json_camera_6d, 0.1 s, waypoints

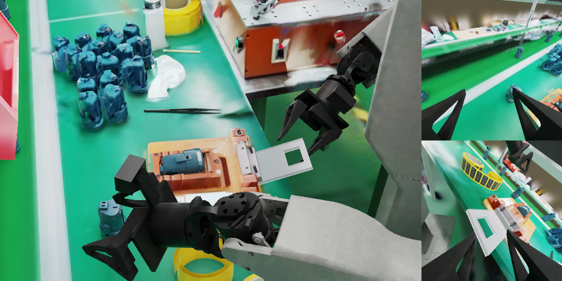R 153 10 1032, -62 73 -27, -76 -65 -3, 54. L -144 115 778, -88 6 48, 34 -64 69, 89. Camera 755, 0 -73 -68
{"right": {"position": [0.153, 0.010, 1.032], "rotation": [0.201, -0.186, -0.962, -0.757, -0.652, -0.033], "gripper": 0.054}, "left": {"position": [-0.144, 0.115, 0.778], "rotation": [-0.344, -0.768, -0.541, 0.336, -0.638, 0.692], "gripper": 0.089}}

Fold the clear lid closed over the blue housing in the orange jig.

{"right": {"position": [0.147, -0.005, 1.020], "rotation": [0.148, -0.252, -0.956, -0.776, -0.629, 0.046], "gripper": 0.053}, "left": {"position": [-0.143, 0.116, 0.780], "rotation": [-0.344, -0.768, -0.541, 0.336, -0.638, 0.692], "gripper": 0.089}}
